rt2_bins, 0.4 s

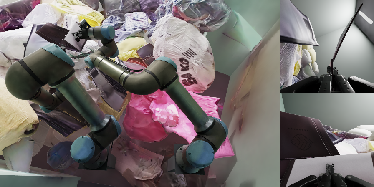R 715 469 432, 35 87 -35, 93 -36 1, 1. L 609 522 426, 96 26 5, 6 -39 92, 3. Camera -113 -13 1144, 48 3 -88, 4 -100 -1

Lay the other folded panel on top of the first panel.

0 128 128 127 128 128 128 255 128 128 128 129 129 128 255
